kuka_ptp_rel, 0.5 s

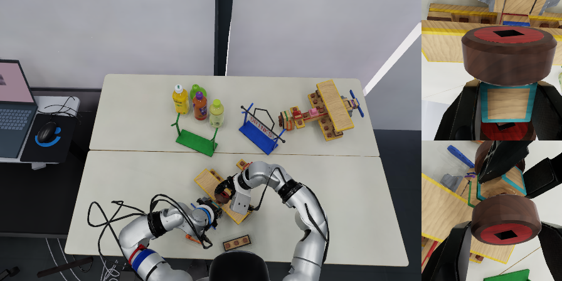R joints -92 -36 71 29 15 -46 68, 279 25 175, -16 57 -81, 17 82 54, 51. L joints -66 60 -42 -32 45 -57 -66, 250 50 144, 46 -35 -81, 62 78 2, 31. Camera 41 49 1048, 44 2 -90, 2 -100 -2

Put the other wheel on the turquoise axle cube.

R: PTP_REL {A1 0.16, A2 -0.02, A3 0.02, A4 -0.50, A5 -0.30, A6 0.35, A7 -0.34}
R: GRIP(36.9)
L: GRIP(16.4)
